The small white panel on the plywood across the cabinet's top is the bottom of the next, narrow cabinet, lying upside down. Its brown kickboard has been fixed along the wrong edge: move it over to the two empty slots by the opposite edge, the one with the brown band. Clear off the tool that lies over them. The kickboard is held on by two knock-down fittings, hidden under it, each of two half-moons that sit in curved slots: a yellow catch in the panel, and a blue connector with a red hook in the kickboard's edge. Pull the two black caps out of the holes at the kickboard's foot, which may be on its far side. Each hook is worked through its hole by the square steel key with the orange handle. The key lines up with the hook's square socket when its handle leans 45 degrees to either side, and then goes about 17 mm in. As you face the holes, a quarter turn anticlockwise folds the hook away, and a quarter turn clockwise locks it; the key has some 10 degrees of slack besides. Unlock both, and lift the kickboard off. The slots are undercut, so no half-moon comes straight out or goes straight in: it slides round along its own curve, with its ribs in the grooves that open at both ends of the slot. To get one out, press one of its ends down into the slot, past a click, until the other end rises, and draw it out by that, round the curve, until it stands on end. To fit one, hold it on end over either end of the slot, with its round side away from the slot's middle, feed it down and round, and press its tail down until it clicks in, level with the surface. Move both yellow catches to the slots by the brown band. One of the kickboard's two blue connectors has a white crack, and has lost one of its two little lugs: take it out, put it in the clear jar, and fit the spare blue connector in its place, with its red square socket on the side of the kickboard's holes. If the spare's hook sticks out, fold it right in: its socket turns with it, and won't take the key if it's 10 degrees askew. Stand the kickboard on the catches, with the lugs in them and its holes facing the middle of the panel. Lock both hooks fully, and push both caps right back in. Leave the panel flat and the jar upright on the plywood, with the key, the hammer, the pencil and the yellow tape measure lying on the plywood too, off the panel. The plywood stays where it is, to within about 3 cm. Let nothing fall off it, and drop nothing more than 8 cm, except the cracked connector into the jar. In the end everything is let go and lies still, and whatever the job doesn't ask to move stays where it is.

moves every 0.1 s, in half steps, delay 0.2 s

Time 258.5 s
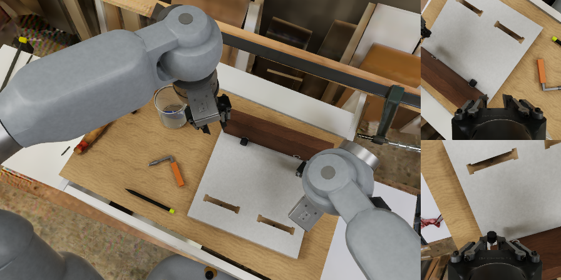C568 R557680298518594530420497559017e574578196 L502663320519598496407517468030e412581272

R462498517513466490490e514506496 L463482510487464490500
R473518523509474491490 L464482507485464491500e478494470
R483538525506482495490 L464482507485464491500e483492468
R493530514501492497490 L462480513488464492500
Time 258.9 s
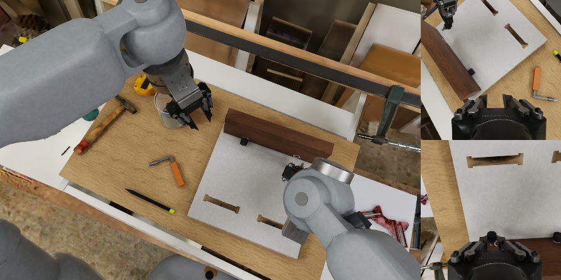C568 R550681302517589542408499540017e575579196 L495659321527596491419518444030e406581268

R497510503 L463480510487464490500
R500498504 L463482510487464490500
R502496504 L462482508485464491500e477500473
R501496502 L463484506485466491500e482498471
